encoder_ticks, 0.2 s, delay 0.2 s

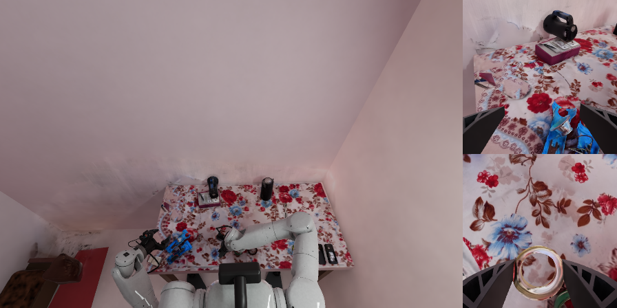R joints -9 -69 -25 -108 116 34 -42, 316 64 67, 19 28 -94, 82 -57 0, 44. L joints 103 -74 -140 -112 14 35 -83, 361 399 182, 75 -35 -57, -41 -91 2, 90. Camera -86 17 1300, 68 0 -73, -2 -100 -1
1951,1265,1764,817,3368,2433,1570,44,3223,1208,458,771,2211,2450,1108,90

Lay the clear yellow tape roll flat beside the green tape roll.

1920,1254,1744,849,3328,2415,1591,0,3223,1208,458,771,2211,2450,1108,90
